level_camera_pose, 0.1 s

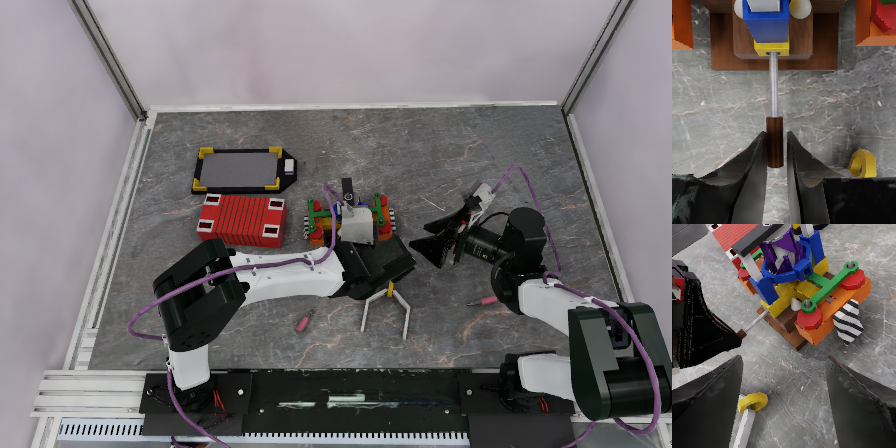R 148 815 450, -84 12 53, 54 34 77, 59. L 12 893 417, -5 71 70, 100 -1 7, 12. Camera 956, -3 86 50, 100 3 0
R537704362416512553554534577059 L503723354495571570600499507012

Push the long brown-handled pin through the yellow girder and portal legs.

R537704362416512553554534577060 L503723357496571571600499507000
